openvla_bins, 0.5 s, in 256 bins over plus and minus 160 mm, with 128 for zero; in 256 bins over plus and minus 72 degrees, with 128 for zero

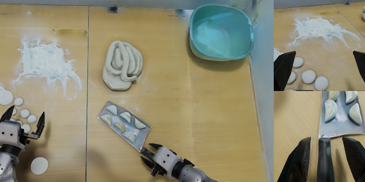R 34 191 789, -73 -31 61, 56 -78 28, 42. L -313 59 729, 14 -82 56, 97 22 8, 82. Camera 839, 15 -24 -96

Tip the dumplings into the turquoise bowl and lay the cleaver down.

124 134 150 127 128 127 131 128 128 128 128 128 128 255
